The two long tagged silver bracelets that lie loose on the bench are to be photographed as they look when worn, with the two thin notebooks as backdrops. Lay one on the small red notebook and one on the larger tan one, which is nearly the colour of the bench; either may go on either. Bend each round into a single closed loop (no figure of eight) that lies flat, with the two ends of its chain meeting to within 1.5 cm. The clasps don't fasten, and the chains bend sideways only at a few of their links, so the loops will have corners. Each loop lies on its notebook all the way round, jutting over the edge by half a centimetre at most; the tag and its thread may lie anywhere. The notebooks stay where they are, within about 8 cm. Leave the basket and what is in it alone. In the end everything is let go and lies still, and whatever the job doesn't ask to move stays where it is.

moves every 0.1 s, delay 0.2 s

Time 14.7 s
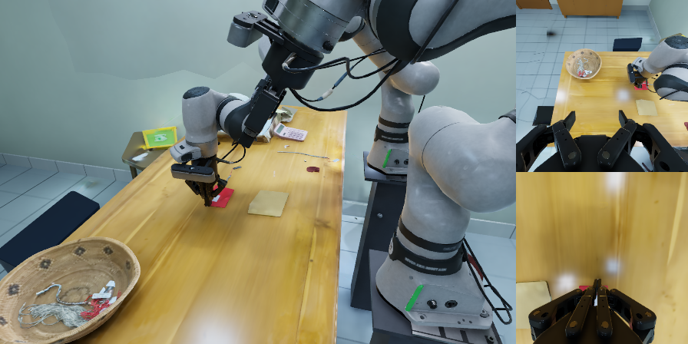C530 R465646447500600501402499518005e556521497 L500557373455589511523499597089e650506359

R512506500498462499495
R515506504498461499495
R517506507498460499495
R518504508497460499495
R517502508497459499495
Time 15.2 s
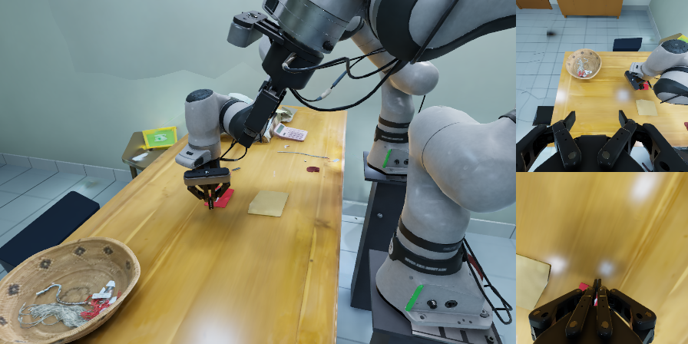C530 R468648446500600503403501474005e556521499 L500557373455589511523499597089e650506359

R517500509496459500495
R516498510496459500495
R515497510496459501495
R514496511496459501495
R514497512496459501495
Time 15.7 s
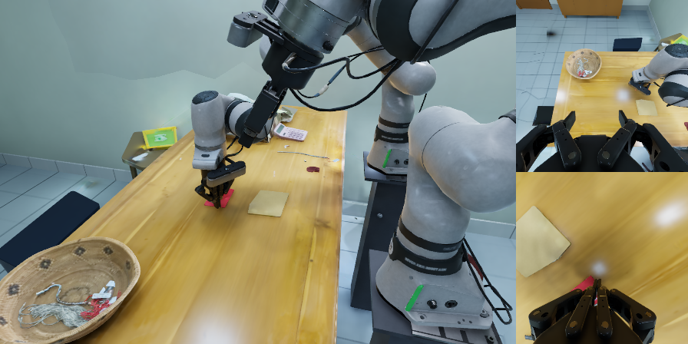C530 R472649450501600503428503431005e556520504 L500557373455589511523499597089e650506359

R512497512496459500495
R511497512496459500495
R509497512496459501495
R508497512496459501495
R506496510496464501495
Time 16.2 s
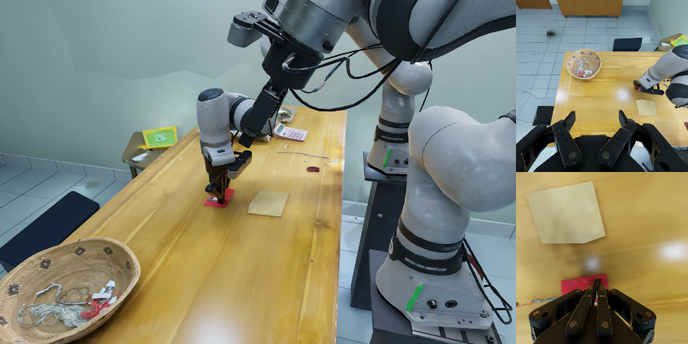C530 R474649456502600503469504405005e556518511 L500557373455589511523499597089e650506359

R505496508496468501495
R505497504496476501495
R505497501496482501495
R505497498496488501495
R505497496496493501495
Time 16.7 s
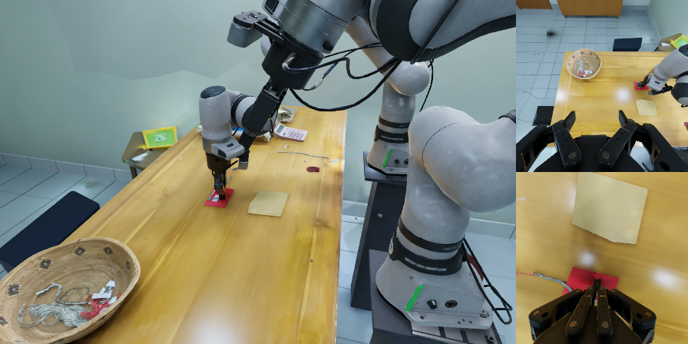C530 R474649461501600503504503400005e556518515 L500557373455589511523499597089e650506359

R505498496496495501495
R504498496496496501495
R504498496496497501495
R504498497497498501495
R503498499
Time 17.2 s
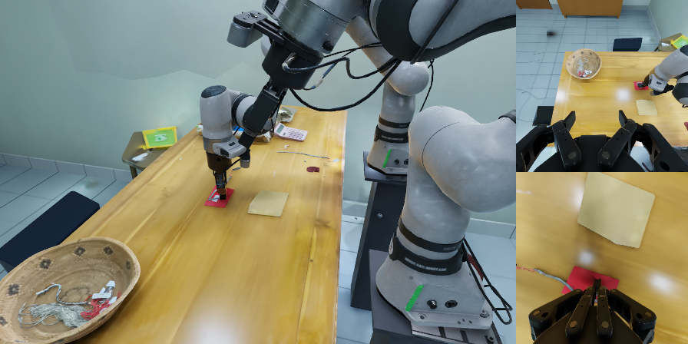C530 R475649460501600501510501400005e556517517 L500557373455589511523499597089e650506359

R502498500
R501498500
hold
hold
hold
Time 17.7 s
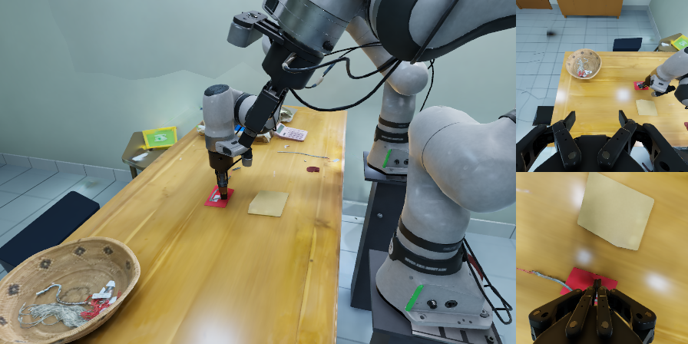C530 R476648460500600500511500401005e557517518 L500557373455589511523499597089e650506359

hold
hold
R499501499500500500521
R499501499500500500521
R499501499500500500520
R499501499500500500511
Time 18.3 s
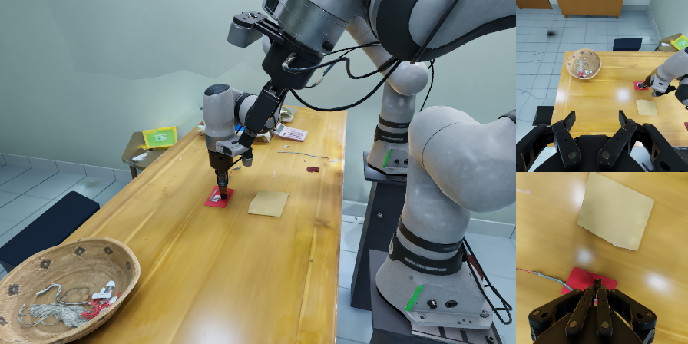C530 R476648460500600500511500401015e557516518 L500557373455589511523499597089e650506359

hold
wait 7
R499491502500504500500
R499482504500508500500
R500475513500525500500
R501470522500540499500
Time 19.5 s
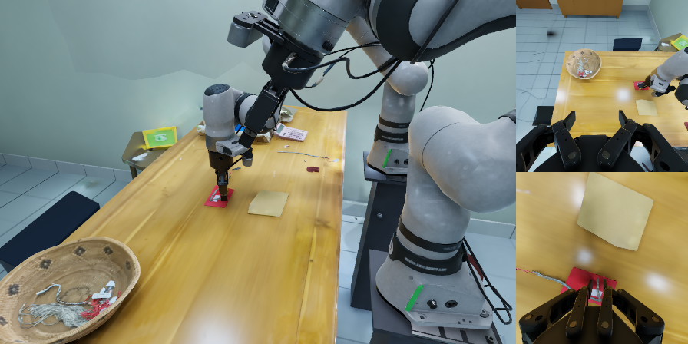C530 R475647460500600499506499400026e558515517 L500557373455589511523499597089e650506359

R504472533501550499500
R508477539501554498500
R512483542502556498500
R513488542501557498500
R513492542501557499500
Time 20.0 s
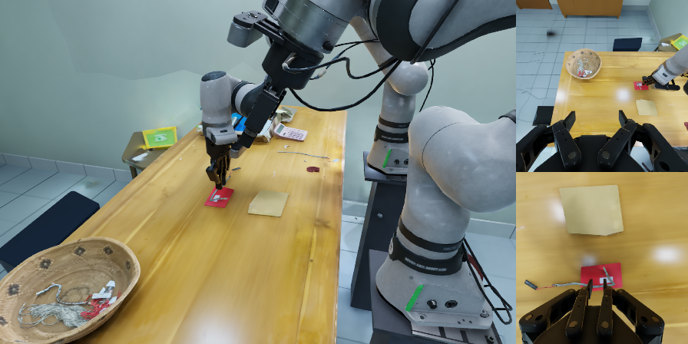C530 R473639470500600499448499415026e562510518 L500557373455589511523499597089e650506359

R512495540501557500500
R512499539501557500500
R512501537501557500500
R512507534501558500500
R511511532500558500500
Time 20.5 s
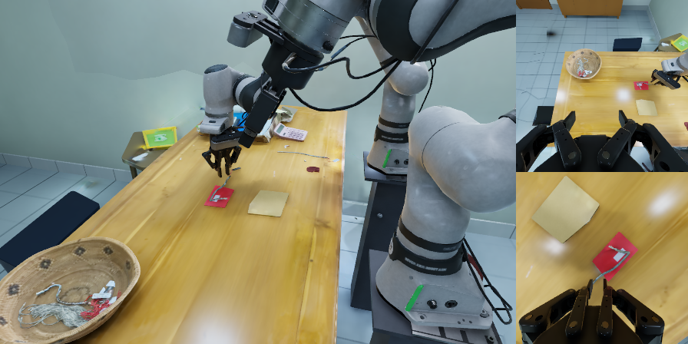C530 R474640486500600500404500471026e565506518 L500557373455589511523499597089e650506359

R510516525500548500500
R510519518500538500500
R509518509500524499500
R507518502500514499500
R506515498500507499500
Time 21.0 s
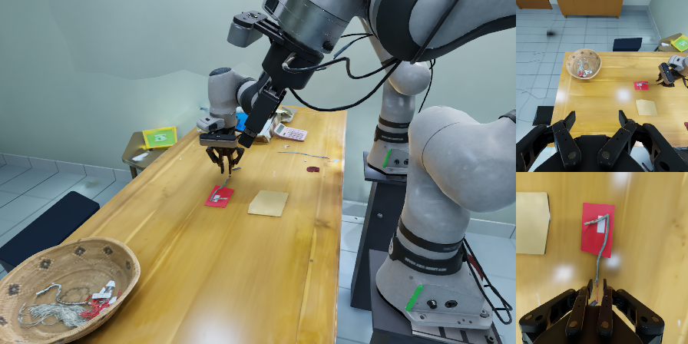C530 R475645495500600500402500520026e565505517 L500557373455589511523499597089e650506359

R504514497499504500500
R504511498499503500500
R503509499
R504508499
R504507499
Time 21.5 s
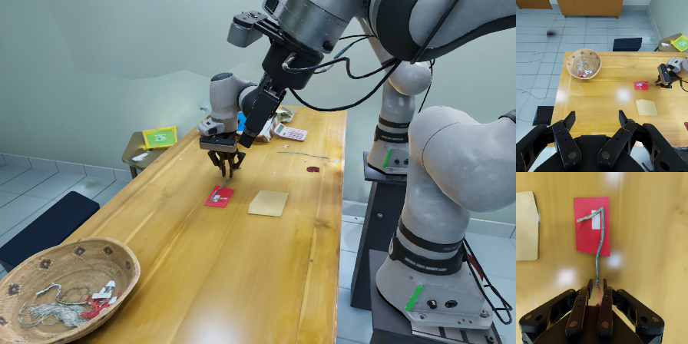C530 R476648495499600500403499524026e564506517 L500557373455589511523499597089e650506359

R504506498
R504505498
R504505498
R504504498
R503503499
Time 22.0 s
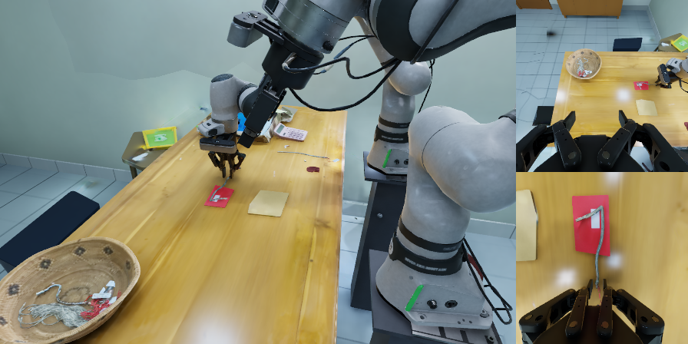C530 R476649494500600500403500525026e564507517 L500557373455589511523499597089e650506359

R502501500
hold
hold
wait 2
R500499500500500500474
R500499500500500500474
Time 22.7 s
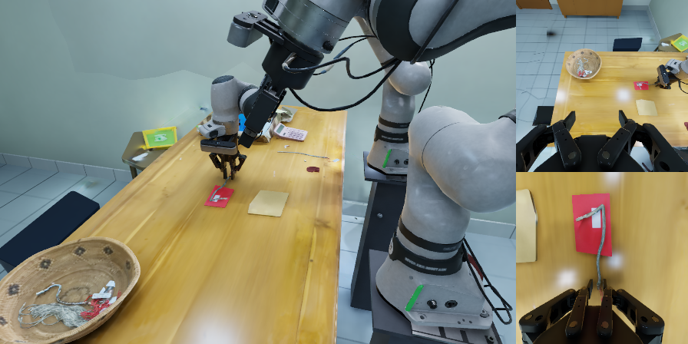C530 R477650494500600499403500526026e564507517 L500557373455589511523499597089e650506359

R500499500500500500477
R500499500500500500486
R500499500501500500495
R500499500501500500495
R500499500501500500495
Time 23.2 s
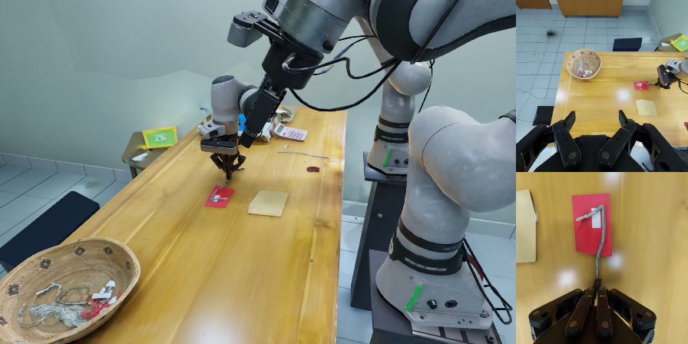C530 R477650494500600499403500526005e564507517 L500557373455589511523499597089e650506359

hold
hold
hold
hold
R500498501500501500495
R501498501500503500495
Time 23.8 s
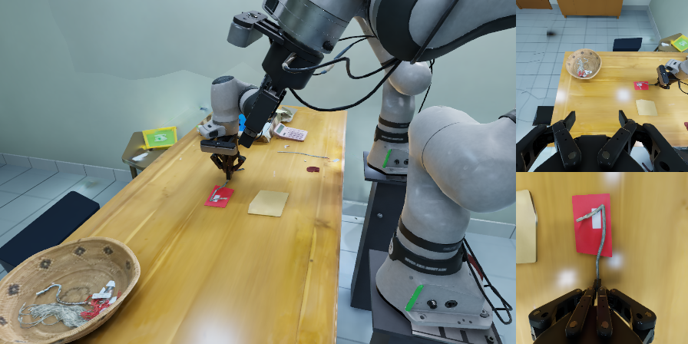C530 R477650494500600500404500526005e564507516 L500557373455589511523499597089e650506359

R503498500500508500495
R505498499500512500495
R509497496500519499495
R512496495500524499495
R515496492499531499495
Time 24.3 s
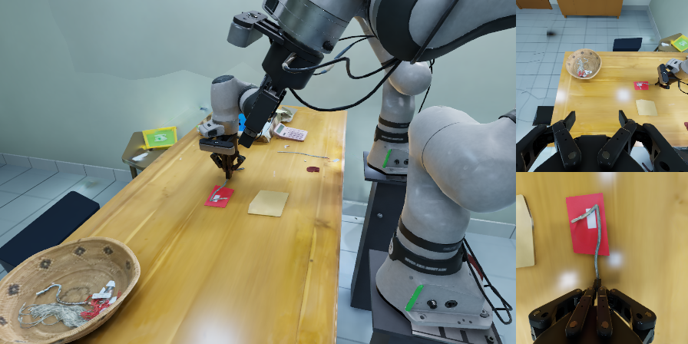C530 R477649494500600500407499537005e564506515 L500557373455589511523499597089e650506359

R517496491499535500495
R518497490499538500495
R518498490500540500495
R517499488500541500495
R516499487500541500495
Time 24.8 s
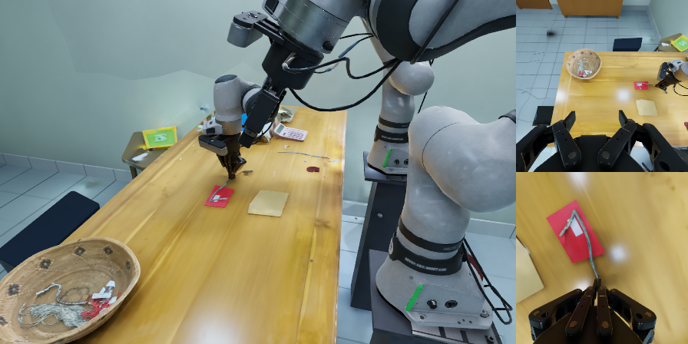C530 R481648491500600500432500573005e566504511 L500557373455589511523499597089e650506359

R515500486499541500495
R514500486499541500495
R513500486499541500495
R512500486499541500495
R510501485500541500495
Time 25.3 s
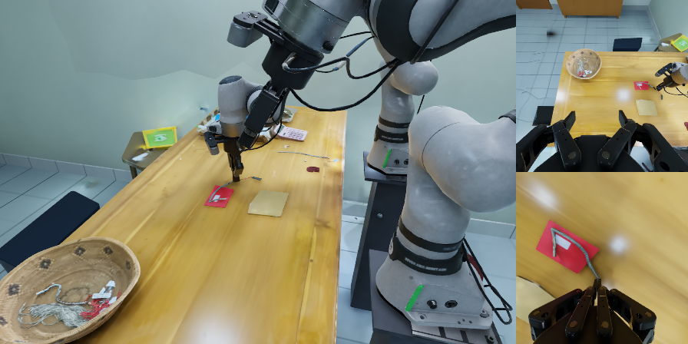C530 R484648486500600500478500598005e569502505 L500557373455589511523499597089e650506359

R509501484500541500495
R508501483500541500495
R507501483499541500495
R505502484499541500495
R503502485499541500495
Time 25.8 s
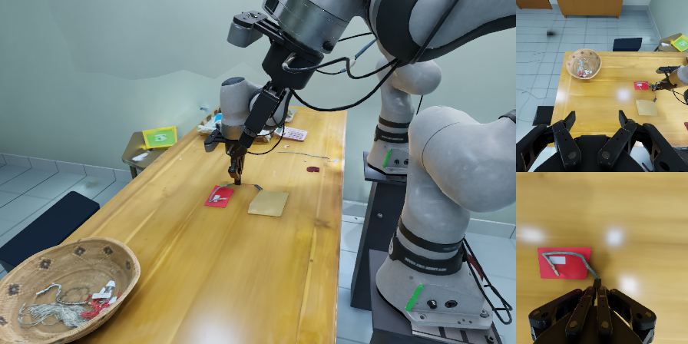C530 R486648479500600501536500593005e571502498 L500557373455589511523499597089e650506359

R501502485499541499495
R499503484499541499495
R497503484499541499495
R495504484500541499495
R493506485500541498495
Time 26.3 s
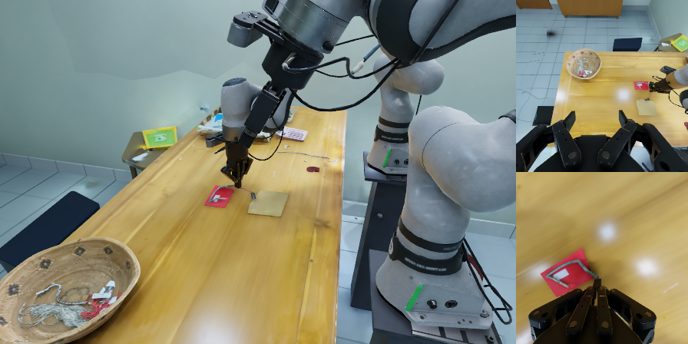C530 R486647474499600500575501566005e572502493 L500557373455589511523499597089e650506359

R491508485500541498495
R490510486500541497495
R489512486500541496495
R489512488500538496495
R489512489500536496495
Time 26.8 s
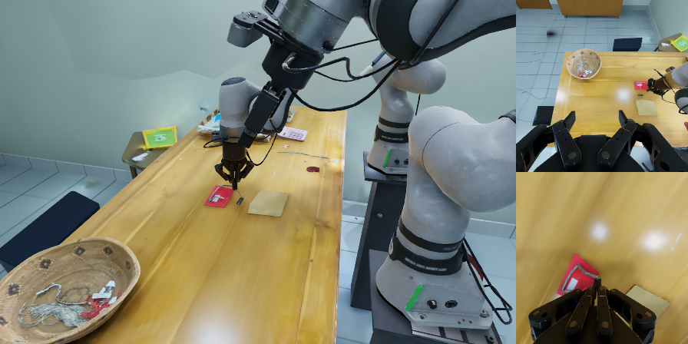C530 R483645469497600500598503518005e573503487 L500557373455589511523499597089e650506359

R490512491500531496495
R492512492500526496495
R494511494500519497495
R496511496500513497495
R499511497500508496495
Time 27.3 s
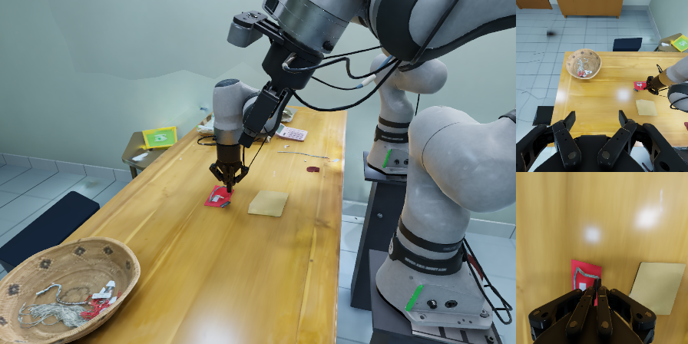C530 R479646466497600500597503478005e573506483 L500557373455589511523499597089e650506359

R501511498500504496495
R501511498500502496495
R502511498500501496495
R502510498500500496495
R501509498
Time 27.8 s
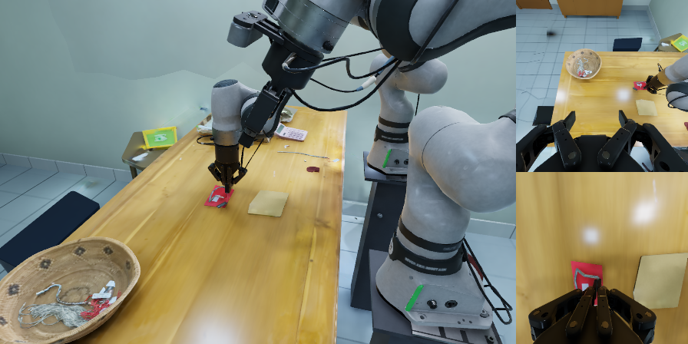C530 R479646466498600501596502473005e572508482 L500557373455589511523499597089e650506359

R499507499
R499504499
hold
hold
R501498501
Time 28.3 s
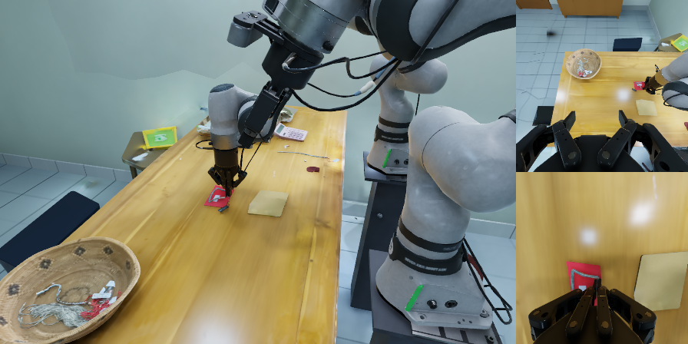C530 R479649465500600501596500473005e571509481 L500557373455589511523499597089e650506359

R501498501
R501498501
R501498501
R501498501
R501498500
R502498500
R502498499
R502498499
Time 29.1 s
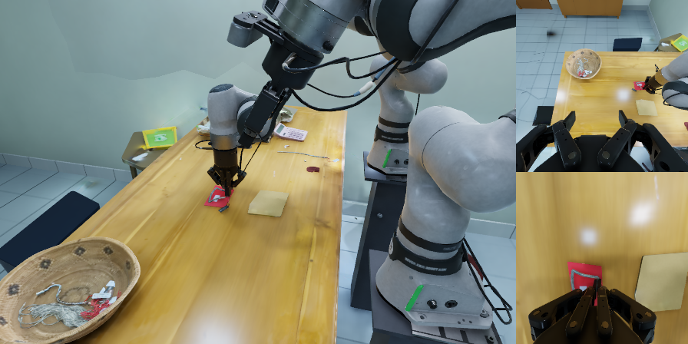C530 R478649466500600501596500473005e570510481 L500557373455589511523499597089e650506359

R502498499499500500521
R502498499499500500521
R502498499499501500520
R503499500500501500511
R503500500
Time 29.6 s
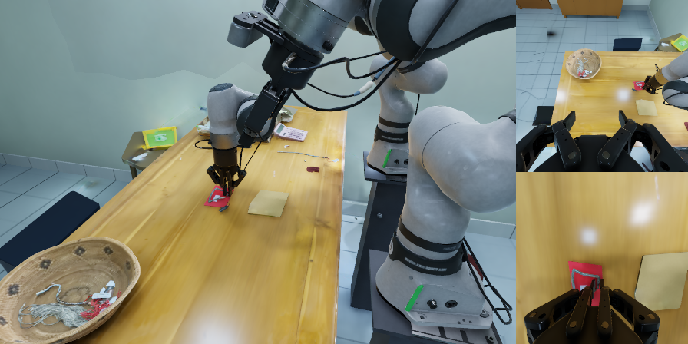C530 R478648465500600500596500473024e571509481 L500557373455589511523499597089e650506359

R503501500
R502501500
R501500501
hold
hold
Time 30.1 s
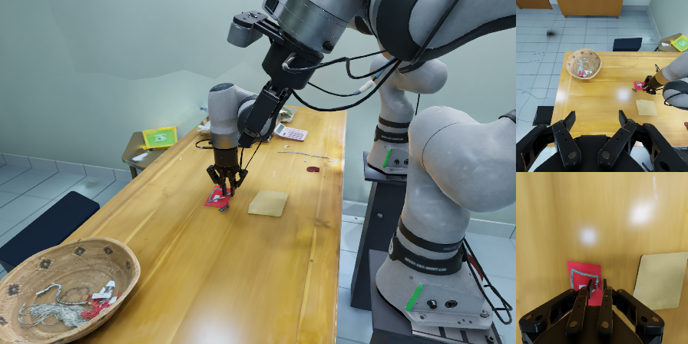C530 R479648465501600500596499473026e571509481 L500557373455589511523499597089e650506359

hold
hold
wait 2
R499496501
R500492501
R506478512500506500500
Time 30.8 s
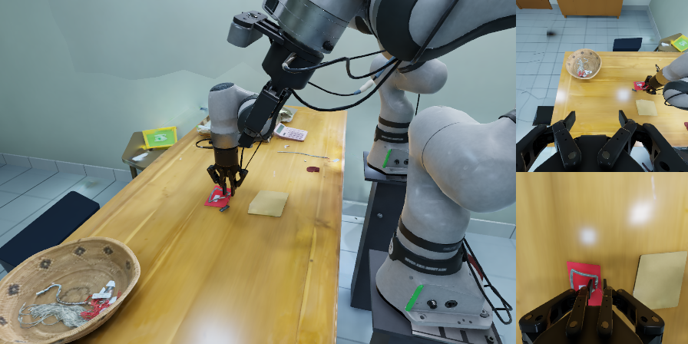C530 R479648465500600500596500472026e572507482 L500557373455589511523499597089e650506359

R512465524500512500500
R524463545501521500500
R534464560501527499500
R544473570500530499500
R548481573500531499500
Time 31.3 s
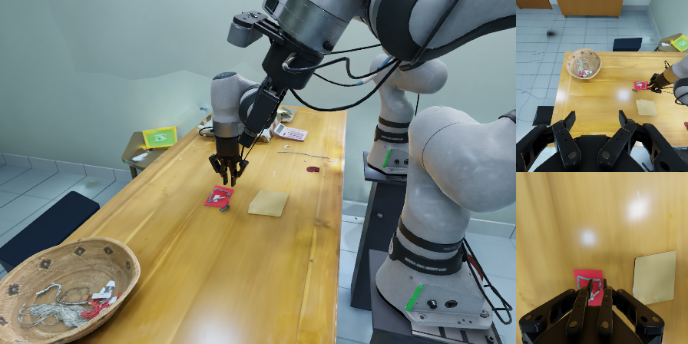C530 R481639475499600500589501455026e576502486 L500557373455589511523499597089e650506359

R548487573500532500500
R545491571500533501500
R542493570500533502500
R540493570500533502500
R538494571500532502500
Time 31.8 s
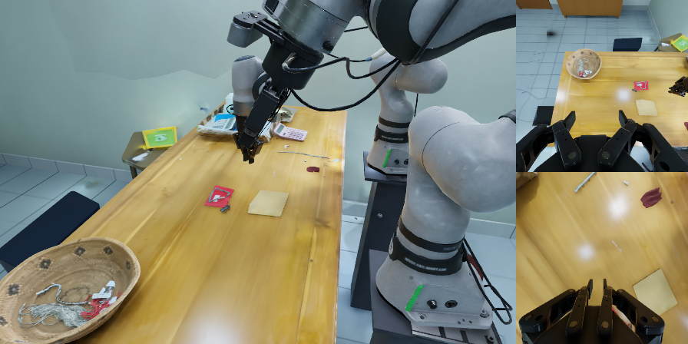C530 R500635508502600500559499419026e586491497 L500557373455589511523499597089e650506359

R537493572500532503500
R535493573500533503500
R535493573501533503500
R529493564501529503500
R523493555501524503500
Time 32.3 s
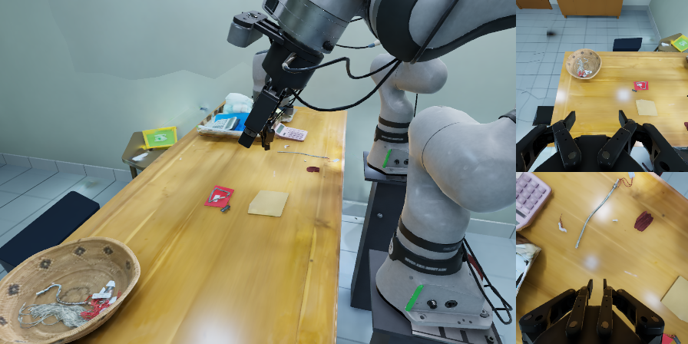C530 R514635533503600500524499403026e591486506 L500557373455589511523499597089e650506359

R513494539501517503500
R505494528501512503500
R498494517502506503500
R494494511502503503500
R492494508502501503500
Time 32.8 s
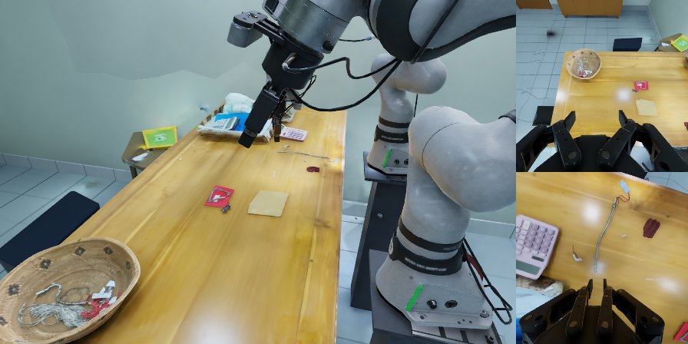C530 R523635547503600498500498400026e594484511 L500557373455589511523499597089e650506359

R491494508502500503500
R491494508502500503500
R491494508502500503500
R493495506
R495496505
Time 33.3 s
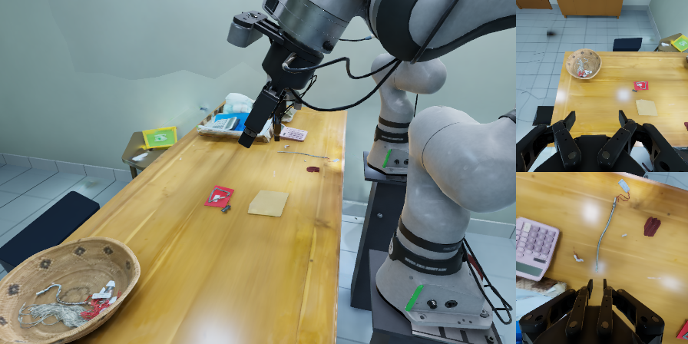C530 R522634548501600499499499400026e595484512 L500557373455589511523499597089e650506359

R497497503
R498498502
hold
hold
hold
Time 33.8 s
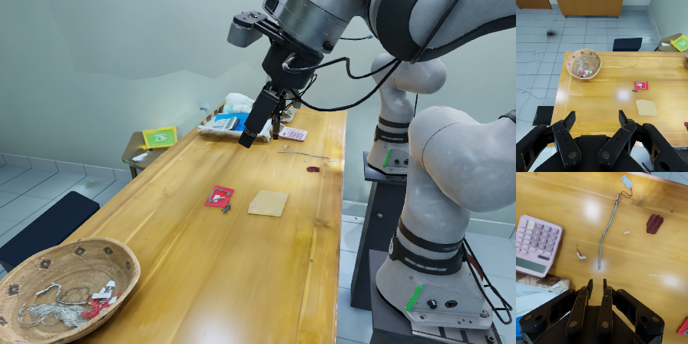C530 R521633549499600500499500400026e594484512 L500557373455589511523499597089e650506359

hold
R507513500
R514523500
R519530500500501499500
R518529502
R514528503
R510526502
R507525502
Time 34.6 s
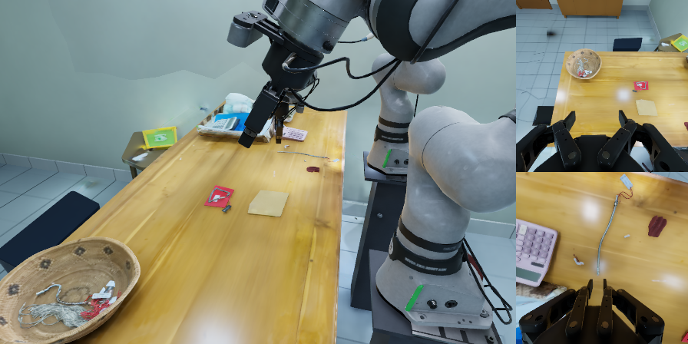C530 R525640549500600499497499400026e591486511 L500557373455589511523499597089e650506359

R507523502
R506521502
R504519502
R503517502
R502516502
